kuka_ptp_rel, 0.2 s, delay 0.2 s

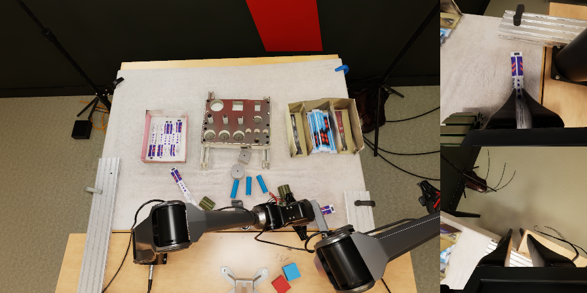R joints -68 59 -48 65 0 -1, 91 -506 163, 13 -29 -95, -92 -40 0, 28. L joints -78 113 -66 13 -1 -3, 96 -205 21, 14 -57 -81, -97 -24 0, 8. Camera -38 -1 955, 38 8 -92, 0 -100 -8

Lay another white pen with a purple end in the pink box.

R: GRIP(28.9)
L: PTP_REL {A1 0.99, A2 -3.51, A3 -0.86, A4 4.76, A5 0.55, A6 0.85}
L: GRIP(0.0)
